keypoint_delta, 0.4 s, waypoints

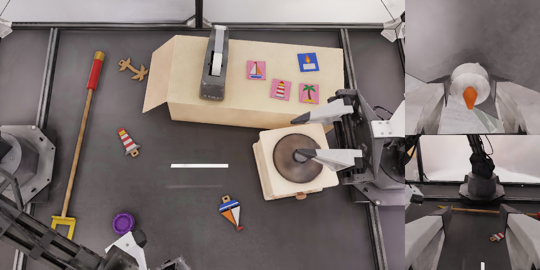R 170 480 148, -100 -4 -5, -5 -1 100, 43. L -84 755 -104, 0 100 1, 80 -1 60, 35. Camera 795, 1 95 30, 100 -1 0

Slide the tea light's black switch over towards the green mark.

R434539466501551512505552503 L494454564552484460565501508
